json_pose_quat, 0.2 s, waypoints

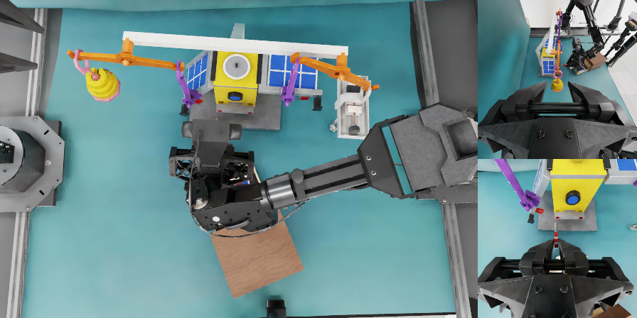R 26 40 76, 72 -2 -70, -6 -100 -4, 7. L 114 290 308, -6 -86 -51, -100 6 2, 49. Camera -150 0 778, 20 -1 -98, -2 -100 0
{"right": {"position": [0.026, 0.040, 0.076], "rotation": [0.004, -0.920, 0.036, -0.390], "gripper": 0.007}, "left": {"position": [0.114, 0.290, 0.308], "rotation": [0.367, 0.599, -0.628, 0.336], "gripper": 0.049}}

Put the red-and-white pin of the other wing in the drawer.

{"right": {"position": [0.005, 0.042, 0.096], "rotation": [0.014, -0.944, 0.059, -0.323], "gripper": 0.000}, "left": {"rotation": [0.367, 0.599, -0.628, 0.335], "gripper": 0.050}}
